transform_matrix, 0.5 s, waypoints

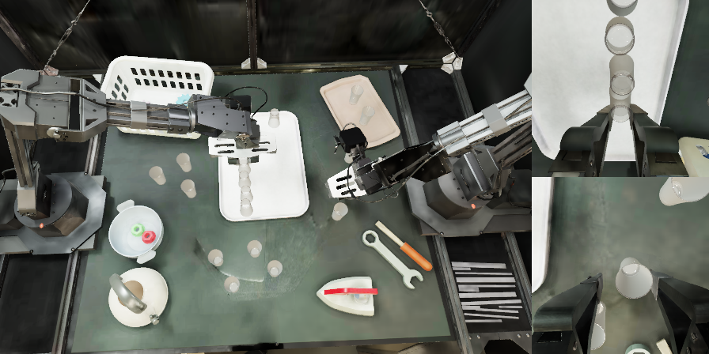R 29 -219 44, 29 9 -95, 26 -96 -2, 52. L 105 31 51, 18 1 -98, -4 100 0, 25. Camera -295 -3 842, 41 -2 -91, -5 -100 0
right matrix: 0.921 0.263 0.287 0.029 0.246 -0.965 0.094 -0.219 0.302 -0.016 -0.953 0.044; gripper: 0.052
left matrix: -0.984 -0.039 0.176 0.105 -0.038 0.999 0.010 0.031 -0.176 0.003 -0.984 0.051; gripper: 0.025

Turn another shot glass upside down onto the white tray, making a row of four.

right matrix: 0.922 0.256 0.289 0.031 0.242 -0.967 0.084 -0.224 0.301 -0.007 -0.954 0.042
left matrix: -0.984 -0.038 0.176 0.105 -0.036 0.999 0.011 0.032 -0.177 0.004 -0.984 0.051; gripper: 0.020
